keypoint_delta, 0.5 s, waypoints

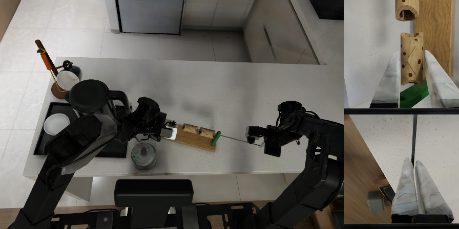R 419 761 303, 3 99 13, 24 -14 96, 3. L 57 769 377, 69 64 34, -19 61 -77, 26. Camera 871, 8 87 48, 100 -9 0

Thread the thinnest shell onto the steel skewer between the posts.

R500500500501499504499501495 L505499515502497503500502496
